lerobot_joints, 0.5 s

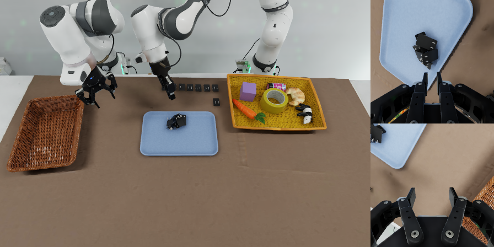R joints 1 -21 6 -138 13 119 -32, 430 -315 174, -1 17 -99, 56 -81 -15, 63. L joints 58 -29 -121 -104 2 115 3, 348 -72 112, 32 31 -89, -82 -37 -43, 18. Camera 1033 -45 868, -58 3 -81, 2 100 2
{"right_j1.pos": 1.2, "right_j2.pos": -20.6, "right_j3.pos": 6.2, "right_j4.pos": -137.8, "right_j5.pos": 12.7, "right_j6.pos": 119.0, "right_j7.pos": -32.1, "right_grip.pos": 71, "left_j1.pos": 57.8, "left_j2.pos": -28.8, "left_j3.pos": -120.7, "left_j4.pos": -104.5, "left_j5.pos": 2.5, "left_j6.pos": 115.3, "left_j7.pos": 2.7, "left_grip.pos": 21}

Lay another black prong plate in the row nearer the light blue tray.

{"right_j1.pos": 0.6, "right_j2.pos": -19.6, "right_j3.pos": 6.8, "right_j4.pos": -137.1, "right_j5.pos": 13.2, "right_j6.pos": 118.9, "right_j7.pos": -32.7, "right_grip.pos": 72, "left_j1.pos": 67.9, "left_j2.pos": -43.3, "left_j3.pos": -129.4, "left_j4.pos": -87.6, "left_j5.pos": 3.0, "left_j6.pos": 107.9, "left_j7.pos": 20.7, "left_grip.pos": 20}
